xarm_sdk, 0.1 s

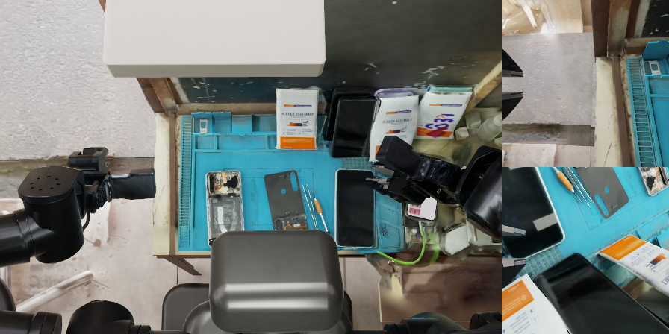R 314 -232 61, 25 48 -84, 89 -46 0, 24. L 341 311 107, 51 0 -86, -86 0 -51, 16. Camera 57 22 1302, 22 0 -98, 0 -100 0
right.set_servo_cartesian([313.8, -231.9, 60.8, 180.0, -32.7, 62.9])
right.set_gripper_position(192)
left.set_servo_cartesian([340.8, 310.5, 107.4, -149.4, -0.1, -90.2])
left.set_gripper_position(125)

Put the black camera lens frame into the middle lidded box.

right.set_servo_cartesian([313.1, -247.6, 57.3, 180.0, -32.7, 64.4])
right.set_gripper_position(202)
left.set_servo_cartesian([340.7, 310.5, 107.2, -149.4, -0.1, -90.1])
left.set_gripper_position(132)
